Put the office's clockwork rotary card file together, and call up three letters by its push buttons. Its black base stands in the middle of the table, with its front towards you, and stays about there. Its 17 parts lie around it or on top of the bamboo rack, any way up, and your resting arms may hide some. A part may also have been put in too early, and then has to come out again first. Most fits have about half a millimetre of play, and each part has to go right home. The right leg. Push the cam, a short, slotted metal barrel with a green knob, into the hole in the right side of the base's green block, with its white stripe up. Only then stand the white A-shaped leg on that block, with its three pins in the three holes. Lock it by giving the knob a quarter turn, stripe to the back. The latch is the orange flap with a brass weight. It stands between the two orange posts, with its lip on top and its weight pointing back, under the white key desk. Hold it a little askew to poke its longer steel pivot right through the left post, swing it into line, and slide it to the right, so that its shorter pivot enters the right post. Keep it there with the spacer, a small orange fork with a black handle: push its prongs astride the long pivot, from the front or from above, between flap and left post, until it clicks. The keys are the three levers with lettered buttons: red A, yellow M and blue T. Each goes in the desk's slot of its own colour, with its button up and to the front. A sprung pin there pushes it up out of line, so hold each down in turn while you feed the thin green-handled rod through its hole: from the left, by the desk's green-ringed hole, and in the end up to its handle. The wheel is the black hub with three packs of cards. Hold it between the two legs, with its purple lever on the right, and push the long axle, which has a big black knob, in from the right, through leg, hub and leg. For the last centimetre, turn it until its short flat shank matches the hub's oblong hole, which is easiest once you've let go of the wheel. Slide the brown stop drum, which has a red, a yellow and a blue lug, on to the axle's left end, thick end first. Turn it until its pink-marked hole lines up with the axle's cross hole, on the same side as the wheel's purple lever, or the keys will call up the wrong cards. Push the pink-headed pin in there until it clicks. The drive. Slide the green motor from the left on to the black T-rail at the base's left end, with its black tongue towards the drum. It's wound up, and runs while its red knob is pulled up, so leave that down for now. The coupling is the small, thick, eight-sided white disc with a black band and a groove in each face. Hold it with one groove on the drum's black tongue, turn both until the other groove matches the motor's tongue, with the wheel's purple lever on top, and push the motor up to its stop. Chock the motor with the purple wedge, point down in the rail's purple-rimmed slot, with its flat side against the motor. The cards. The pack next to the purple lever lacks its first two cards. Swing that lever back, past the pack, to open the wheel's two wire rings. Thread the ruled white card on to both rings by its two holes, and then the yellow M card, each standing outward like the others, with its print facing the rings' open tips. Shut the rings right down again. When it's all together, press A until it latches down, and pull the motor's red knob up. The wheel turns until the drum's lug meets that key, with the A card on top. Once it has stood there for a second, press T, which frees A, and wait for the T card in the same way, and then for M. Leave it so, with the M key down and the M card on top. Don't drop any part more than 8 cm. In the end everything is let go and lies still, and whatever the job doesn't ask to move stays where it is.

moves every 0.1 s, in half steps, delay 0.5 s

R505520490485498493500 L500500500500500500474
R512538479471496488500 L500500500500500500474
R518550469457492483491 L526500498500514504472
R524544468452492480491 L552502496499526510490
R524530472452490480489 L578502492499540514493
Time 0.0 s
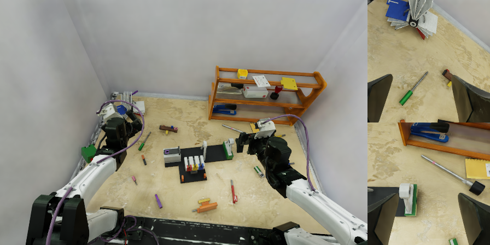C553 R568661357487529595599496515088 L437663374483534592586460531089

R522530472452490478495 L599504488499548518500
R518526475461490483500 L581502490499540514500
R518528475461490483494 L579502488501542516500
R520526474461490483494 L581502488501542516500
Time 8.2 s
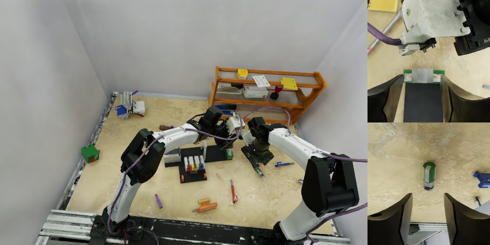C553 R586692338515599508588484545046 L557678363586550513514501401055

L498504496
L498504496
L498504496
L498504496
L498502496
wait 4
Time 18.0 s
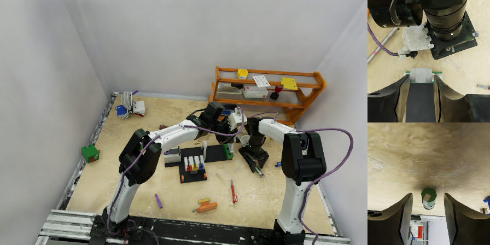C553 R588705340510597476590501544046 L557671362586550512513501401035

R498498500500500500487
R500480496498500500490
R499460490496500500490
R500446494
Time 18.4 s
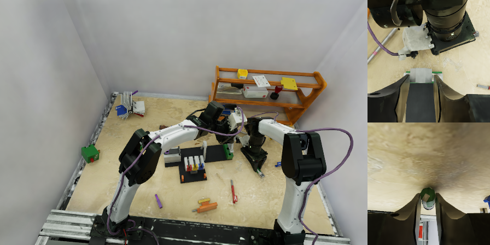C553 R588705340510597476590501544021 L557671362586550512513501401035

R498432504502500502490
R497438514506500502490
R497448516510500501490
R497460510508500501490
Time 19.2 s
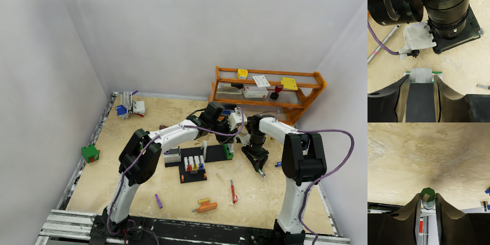C553 R588701338511596473590502544021 L557671362586550512513501401034

R497478510506500502490
R498492506
hold
R498506498
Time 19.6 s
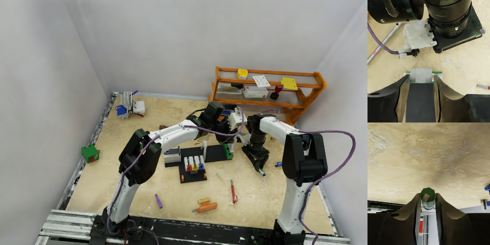C553 R588700338511596473590502544021 L557671362586550512513501401034

R498506500
R498506500
R498506500
R498506500
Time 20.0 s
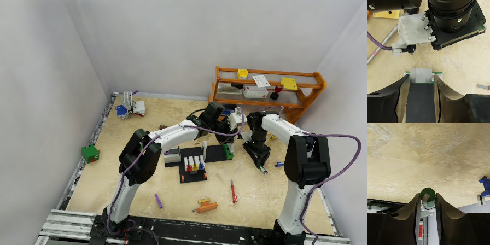C553 R588696340510597476590501544021 L557671362586550512513501401034

R500506500
R500506500
R500506500
R500506500
R494506506502516504490
R487506513507532508490
R484504521509546511490
R484504527513554513490
R482504531513556515490
R481506534515558515490
R479504536515560517490
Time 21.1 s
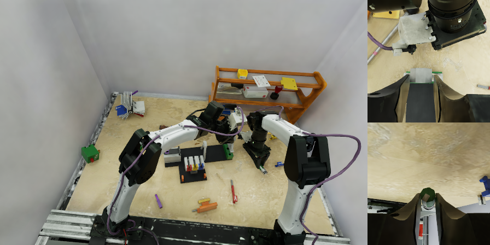C553 R588696340510597476591501542021 L557671362586550512513501401034

R477504540517560517490
R477502540517560517490
R479500542519560517490
R479498540519560517490
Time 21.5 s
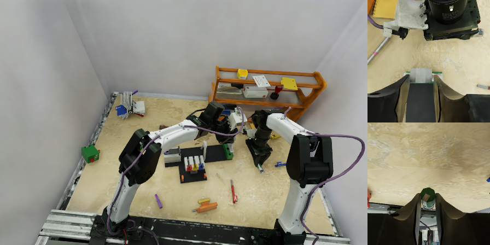C553 R587696342500598479598504521021 L557671362586550512513501401034

R479496536519560517490
R481492534519562517490
R481486536521562516490
R481482540523562518490
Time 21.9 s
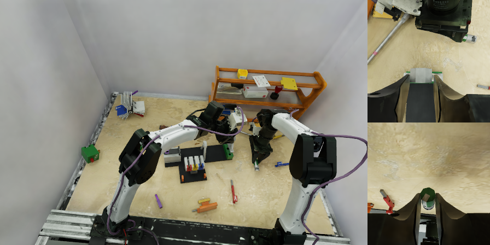C553 R585697347489599488599510491021 L557671362586550512513501401034

R483484541523560518490
R483484543523560518490
R483484543523560518490
R483484545523560518490
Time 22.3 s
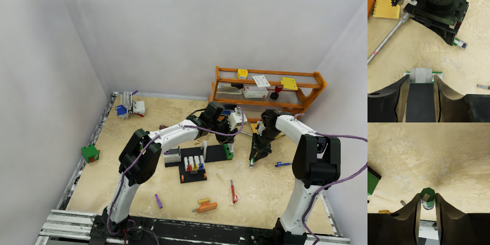C553 R583698351481598497592516465021 L557671362586550512513501401034

R483484545526560520490
R484484549526560522490
R484486549524560524490
R486488553524558528490
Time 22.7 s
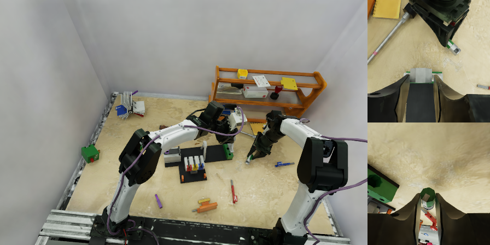C553 R582698354477597508578524442021 L557671362586550512513501401034

R486490555524556530490
R486494553525554532490
R486494555525554532490
R484492549524548530490
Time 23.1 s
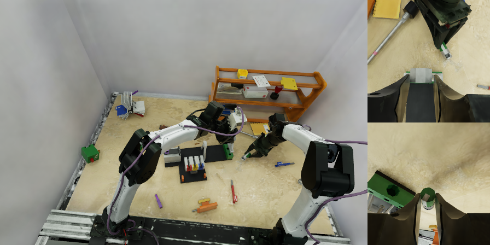C553 R580699356474595519561531427021 L557671362586550512513501401034

R481490544522544528490
R481484534520530521490
R478480526517520515490
R481480519515510509490
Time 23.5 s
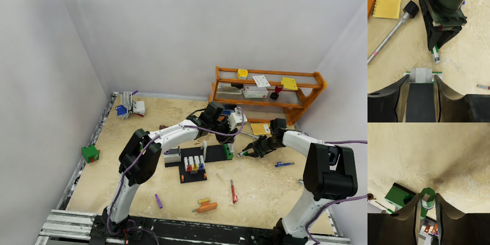C553 R578702360471591529536539415021 L557671362586550512513501401034

R477480512514504505490
R475480508514502503490
R472480504512500503490
R478480504512500501490
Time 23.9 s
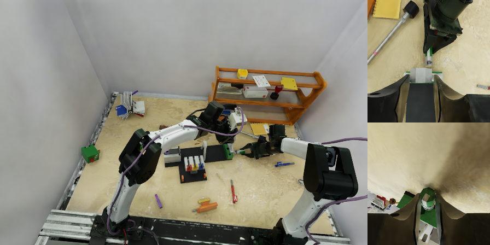C553 R577705363468587538513544411021 L557671362586550512513501401034

R482480505512498501490
R488482505512498501490
R492482507512500499490
R492482507512500499490
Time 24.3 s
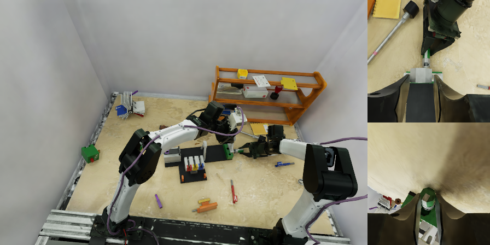C553 R574705364467586540510545411021 L557671362586550512513501401034

R492482507512500499490
R492482507512500499490
R497482508510500499490
R499488508508500499490
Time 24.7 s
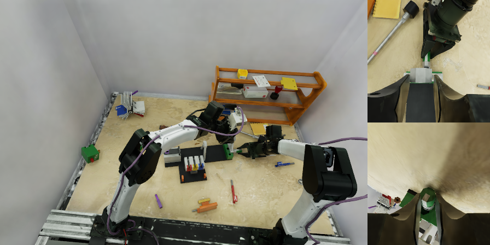C553 R573705363467586540510545411021 L557671362586550512513501401034

R498494506
hold
R500504498
R500504496
R500504496
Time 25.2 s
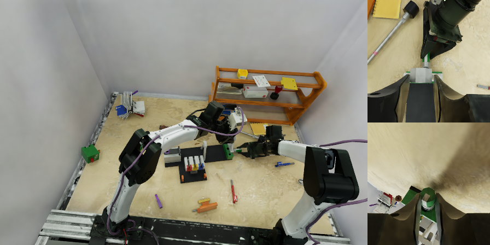C553 R572702364467584544511549414021 L557671362586550512513501401034

hold
hold
hold
hold
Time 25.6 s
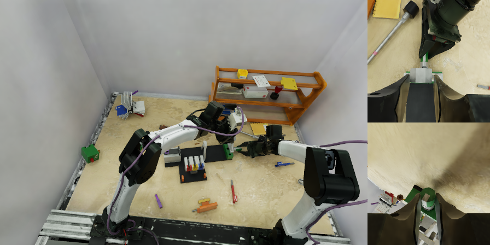C553 R572702365467583545511550414021 L557671362586550512513501401034

R498500500500498498490
R496500500
R494498500502498496490
hold
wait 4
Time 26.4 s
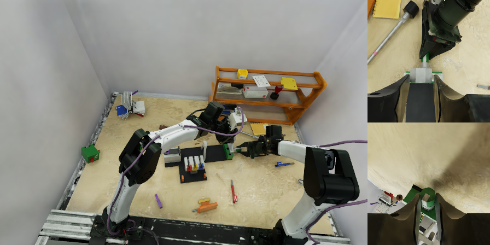C553 R571702364467583544511550414021 L557671362586550512513501401034

R496498500
R490498499
R484500499
R480500498
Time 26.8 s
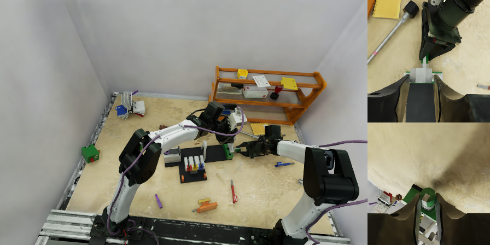C553 R571702364468583544512550414021 L557671362586550512513501401034

R480500498502502502490
R482500497
R488500499
R486502499
